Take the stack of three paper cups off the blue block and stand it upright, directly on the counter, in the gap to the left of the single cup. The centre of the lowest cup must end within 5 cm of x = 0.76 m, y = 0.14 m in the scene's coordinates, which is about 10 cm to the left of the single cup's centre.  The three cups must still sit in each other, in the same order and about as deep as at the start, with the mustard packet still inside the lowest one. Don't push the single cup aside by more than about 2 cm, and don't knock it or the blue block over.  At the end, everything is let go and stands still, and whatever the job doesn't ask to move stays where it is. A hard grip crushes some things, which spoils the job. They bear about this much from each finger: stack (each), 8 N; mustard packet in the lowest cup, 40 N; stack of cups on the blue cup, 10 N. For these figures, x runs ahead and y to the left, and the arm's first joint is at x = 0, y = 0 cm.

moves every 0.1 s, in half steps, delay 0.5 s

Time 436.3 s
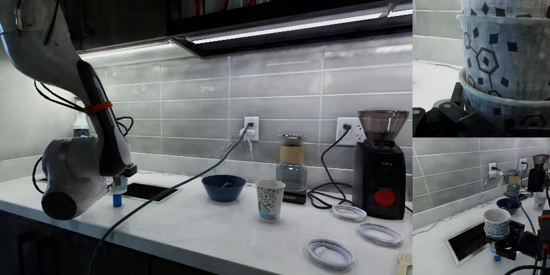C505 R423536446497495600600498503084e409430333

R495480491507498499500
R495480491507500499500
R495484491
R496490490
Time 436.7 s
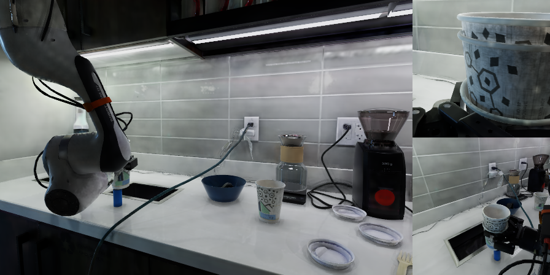C505 R423531447496491600600497504084e409429332

R500494492
R502498493
R503500497
hold
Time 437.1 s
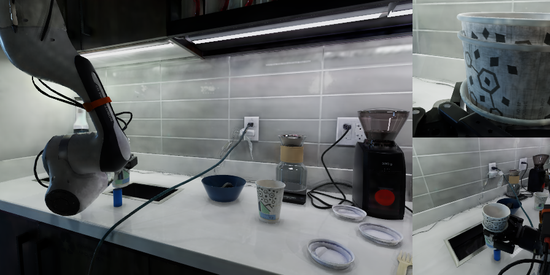C505 R422530447496489599600497504084e408429332

hold
hold
hold
R509496497
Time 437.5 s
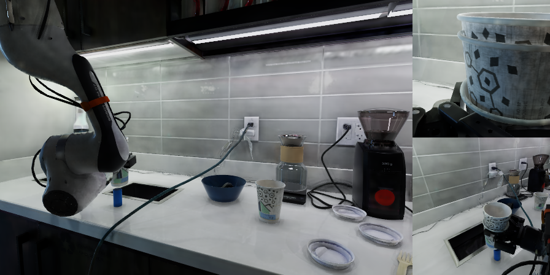C505 R422529446496488599600497504084e408429331

R516492493499504501500
R539478480494508503500
R558466468491512503500
R586452449487520507500
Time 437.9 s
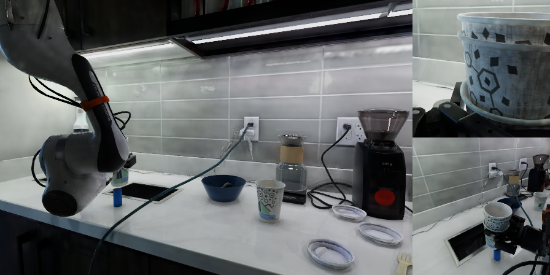C505 R422529446496488599600497504084e408428331

R607440433484526509500
R623438418486530511500
R630442408488532511500
R632454401491534511500
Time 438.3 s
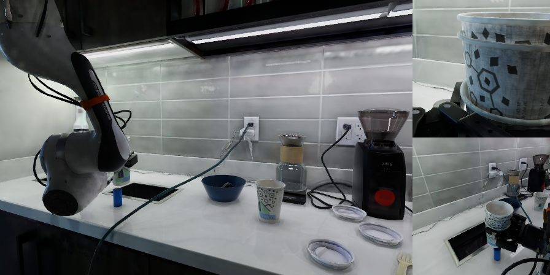C505 R426527444499488599600496501084e407427327

R633468399491534511500
R632482401491534511500
R635488404491532511500
R636498411493532510500
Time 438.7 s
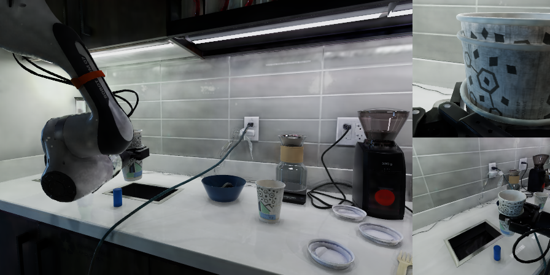C505 R441521437510494599599496489084e403424316

R638506417494530508500
R641522428495530510500
R645536438494528508500
R649556457494528508500
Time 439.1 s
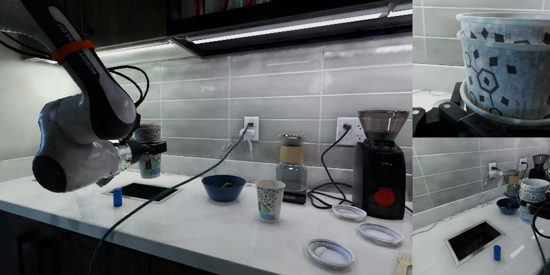C505 R464515421531498595595497469084e398423304

R652572469496526507500
R652588489496524507500
R651598500496524504500
R635602516496520504500
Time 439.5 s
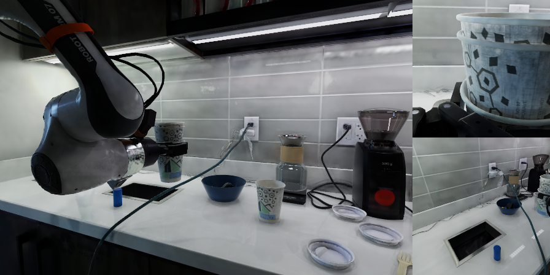C505 R484515407547499588588499453084e399423302

R621598524496516501500
R593582526496512501500
R573564522496508501500
R550542516497506500500
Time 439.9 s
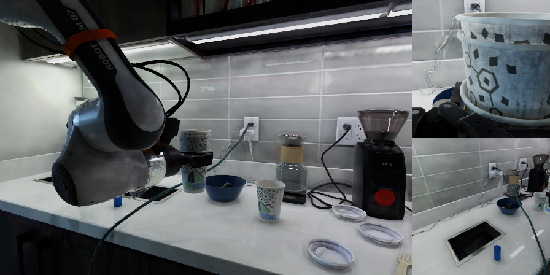C505 R503523401558501581581501442084e409425310

R532524511
R522514506
R515510505
R515508505
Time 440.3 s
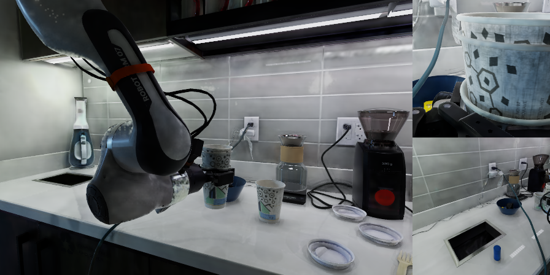C505 R515534403564503577577501436084e420429321

R514508503
R513508505
R508508503
R506506503
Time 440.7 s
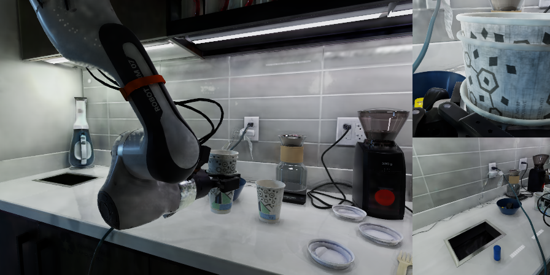C505 R518536404564503576576501435084e424431324

R500504503
hold
R496498501
R497498500
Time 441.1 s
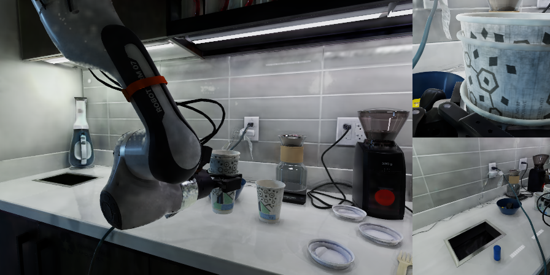C505 R519536404565503576576500435084e424431325

hold
hold
hold
hold
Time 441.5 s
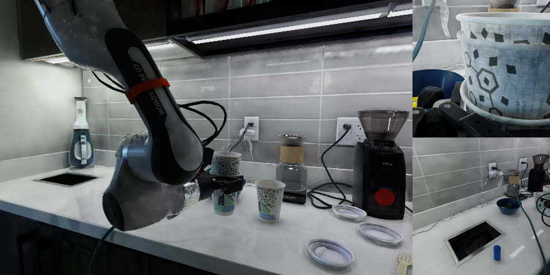C505 R520537405565503576576500435084e425432326

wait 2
R503498509
R506498519
R521498549
R536502576500498500500
R549530605
R559560621497496503500
R566576617494498505500
R575582603494500505500
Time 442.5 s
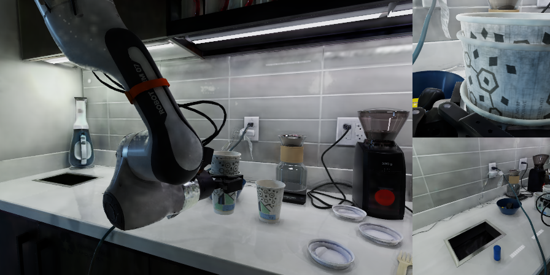C505 R520536405565503576576500435084e425432327

R578564583497502506500
R577546570497502506500
R565532560497502506500
R554526554497502506500
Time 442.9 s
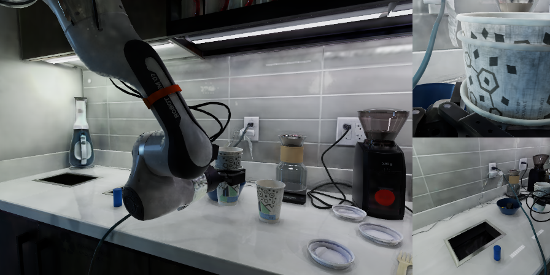C505 R525538421563501578578499437084e432437332

R538528538497502506500
R528536523497502506500
R515540505494502505500
R506540495493502507500e530518483
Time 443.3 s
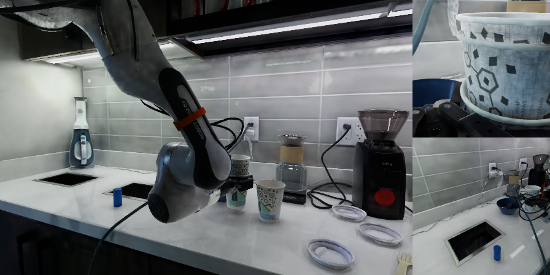C505 R534544432563501578578499437084e442446336

R498534489491502508500e523508475
R493528484491502508500
R488524478490500510500
R481524474490500510500
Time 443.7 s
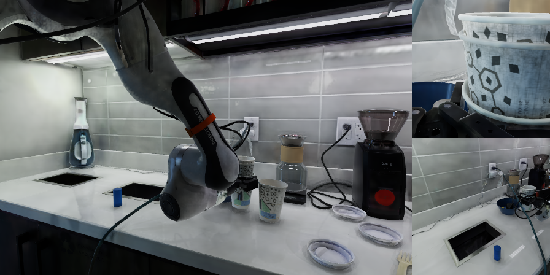C505 R537547436563502578578499437084e446450337

R475522474490498510500
R473516474490498510500
R477508478491498508500e497482470
R482500484493498507500e498482472
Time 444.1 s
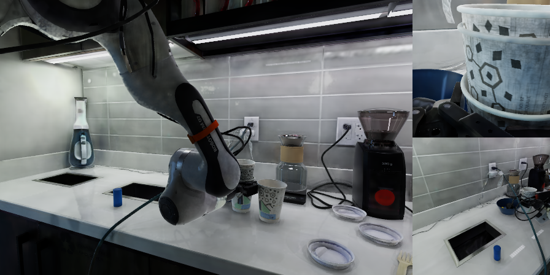C505 R537551434564505577577499436084e448451336

R486496488494498505500
R490496490494498505500
R490498493496498504500
R489498494496496504500
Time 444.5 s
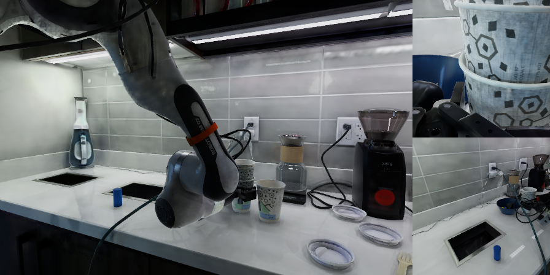C505 R535555432564509576577500436084e449451335

R490496495494496503500
R493496496
R496496496
hold
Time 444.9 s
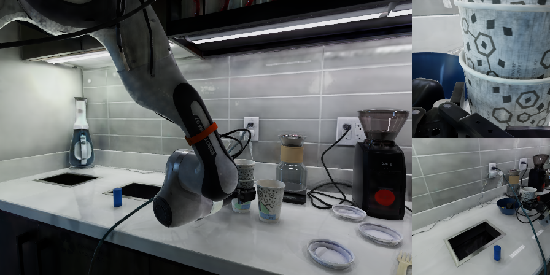C505 R534555431564510576576500435084e449450333

hold
R500504503
R500504503
R503502503
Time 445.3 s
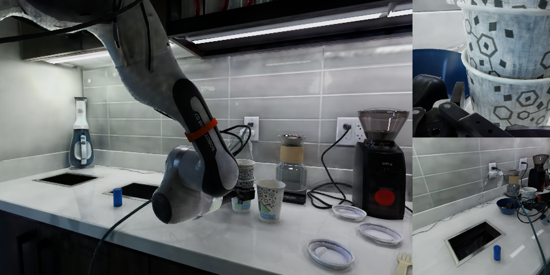C505 R533554430563513576577500436084e448449332

R503502503
R503502503
R503502503
R503502503
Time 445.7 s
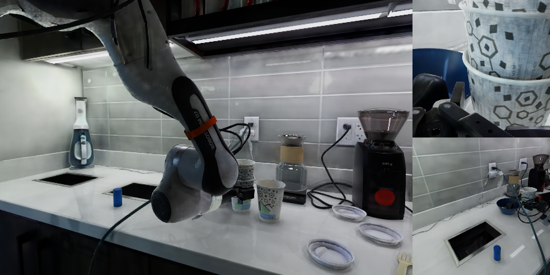C505 R533554430563513577577499437084e448448332

R494502497
R486502491
R473490474
R459478456500502503500
R445446436
R437418419
R436402415e401410439
R436396415
R446414428
R455434443
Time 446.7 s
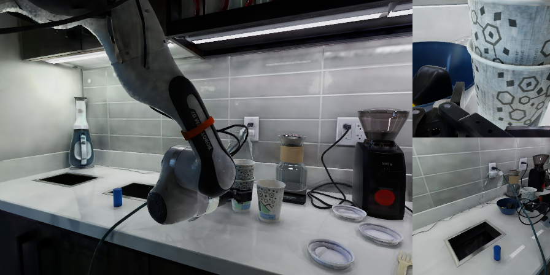C505 R530555428563515577578499437084e446446330

R469458464
R478476480
R488486490
R493492493
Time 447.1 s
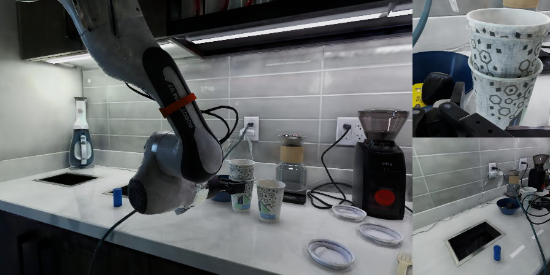C505 R522543417563515576577499436084e435436324

R497492494
R497492494
R499490496
R497490497
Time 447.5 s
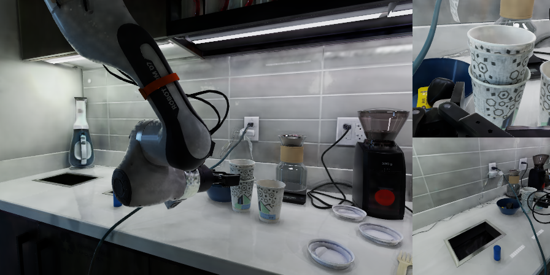C505 R519539413563514576577498436084e429432321

R499492499
R497496500
hold
hold
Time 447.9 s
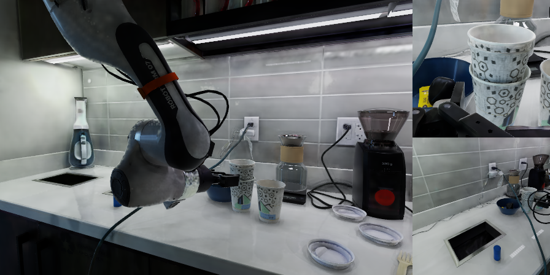C505 R518539412563514576577500436084e428431321

hold
hold
hold
hold
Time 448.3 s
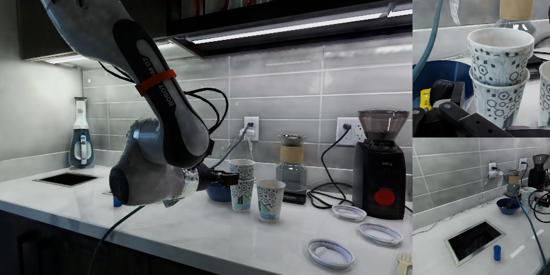C505 R518538412563514576577500436084e427431320

hold
hold
hold
hold
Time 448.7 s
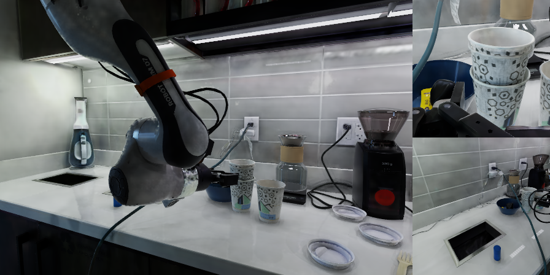C505 R518538412563514576577500436084e427431320

hold
hold
hold
hold
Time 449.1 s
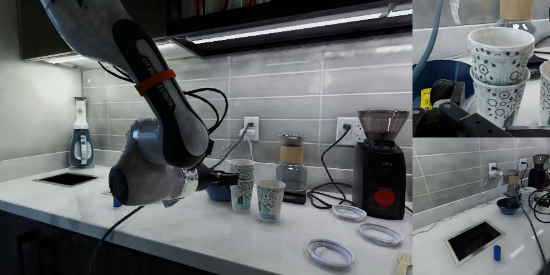C505 R518538412563514576577500436084e427431320

hold
hold
hold
hold
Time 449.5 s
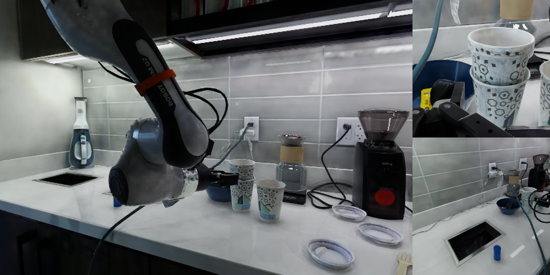C505 R518538412563514576577500436084e427431320

done
